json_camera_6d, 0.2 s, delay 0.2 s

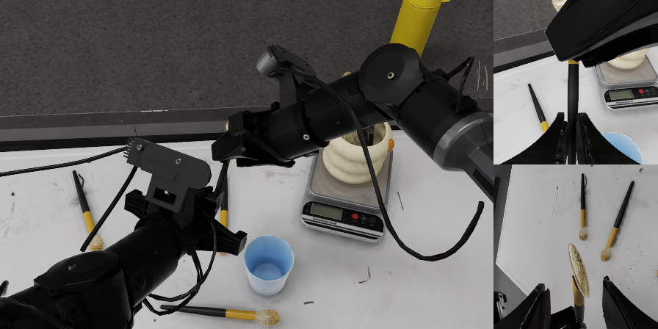R -17 -15 577, -75 26 61, 65 16 74, 38. L -43 42 576, 38 -29 88, 90 32 -29, 6. Camera 717, 0 -59 -81
{"right": {"position": [-0.017, -0.015, 0.577], "rotation": [-0.095, -0.952, 0.291, 0.654, 0.160, 0.739], "gripper": 0.038}, "left": {"position": [-0.043, 0.042, 0.576], "rotation": [0.194, -0.905, -0.379, 0.904, 0.315, -0.290], "gripper": 0.006}}

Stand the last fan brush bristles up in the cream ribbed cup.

{"right": {"position": [-0.018, -0.016, 0.580], "rotation": [-0.087, -0.959, 0.269, 0.657, 0.148, 0.740], "gripper": 0.000}, "left": {"position": [-0.044, 0.041, 0.576], "rotation": [0.194, -0.905, -0.378, 0.904, 0.315, -0.290], "gripper": 0.000}}
